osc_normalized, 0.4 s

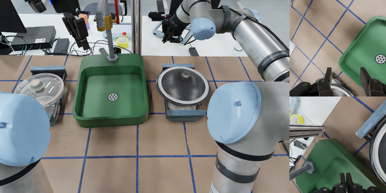R 760 -137 322, 32 31 -89, -66 -60 -45, 4. L 528 181 463, -28 -23 -93, 73 58 -36, 46. Camera -11 -5 869, 62 -4 -79, -2 -100 3

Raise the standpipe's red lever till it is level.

[0.434, 0.456, 0.239, 0.366, -0.372, 0.047, 1.00, 0.000, 0.000, 0.000, 0.000, 0.000, 0.000, -0.05]
